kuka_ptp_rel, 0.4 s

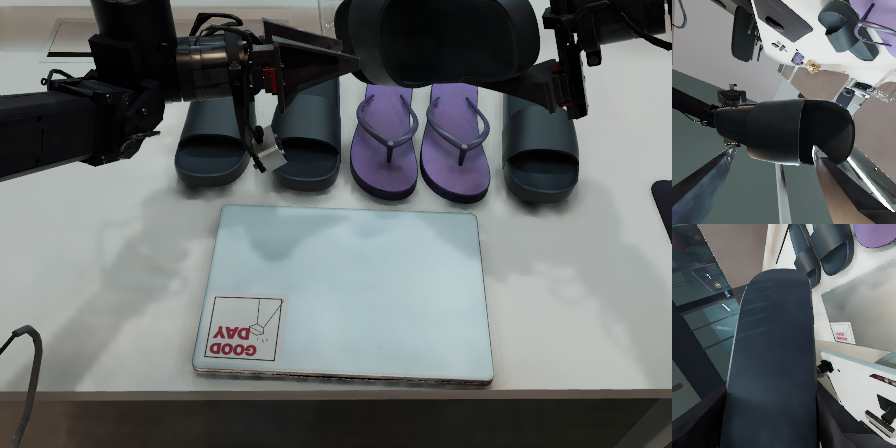R joints 9 89 95 -54 -56 65, 343 -102 336, 22 88 -41, -42 -30 -86, 71. L joints -21 100 68 31 61 157, 390 6 280, 17 -99 -2, 87 16 -46, 87. Camera -119 12 674, 62 -1 -79, 0 -100 1

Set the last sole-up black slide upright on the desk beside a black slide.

R: GRIP(30.5)
L: PTP_REL {A1 -2.38, A2 2.20, A3 3.03, A4 -0.65, A5 -2.31, A6 -0.16}
L: GRIP(87.6)
